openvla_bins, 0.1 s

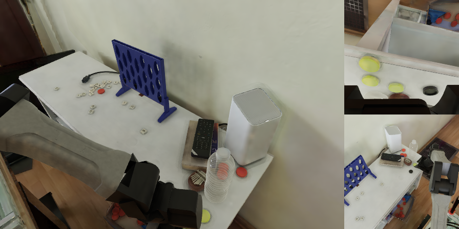R 28 213 554, 29 46 84, -86 -26 44, 46. Camera 585, -5 -72 -69

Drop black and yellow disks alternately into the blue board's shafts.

129 130 129 130 129 132 159
